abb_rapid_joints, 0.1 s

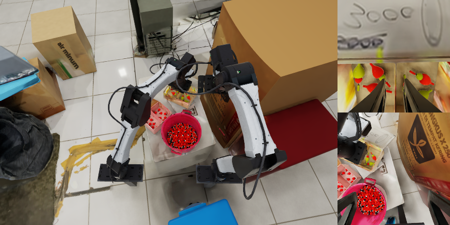R joints 15 77 99 -84 8 15, 276 -178 304, 48 -1 -88, -2 -100 0, 98. L joints -36 129 119 -65 -2 -7, 409 -56 98, 22 -12 -97, -47 -88 0, 26. Camera -165 -15 914, 47 2 -88, 2 -100 -2
T_ROB_R: MoveAbsJ [15.2,77.3,98.6,-83.8,8.0,14.5], vmax, fine, tool0;
T_ROB_R: g_MoveTo 98.2;
T_ROB_L: MoveAbsJ [-35.8,129.5,118.6,-65.0,-1.8,-7.1], vmax, fine, tool0;
T_ROB_L: g_MoveTo 26.1;

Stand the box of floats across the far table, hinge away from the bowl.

T_ROB_L: MoveAbsJ [-35.8,129.5,118.6,-65.0,-1.6,-6.5], vmax, fine, tool0;
T_ROB_L: g_MoveTo 0.0;
